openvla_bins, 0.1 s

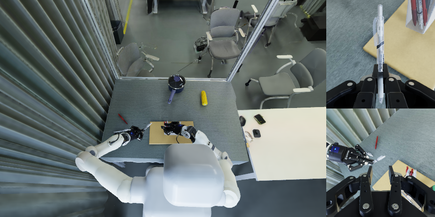R 8 125 1092, -76 -10 65, 62 -45 65, 37. L -161 175 1217, 55 -16 82, 59 76 -25, 9. Camera 1259, -2 -47 -88

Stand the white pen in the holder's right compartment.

121 129 127 125 125 131 110 135 134 121 132 135 122 0
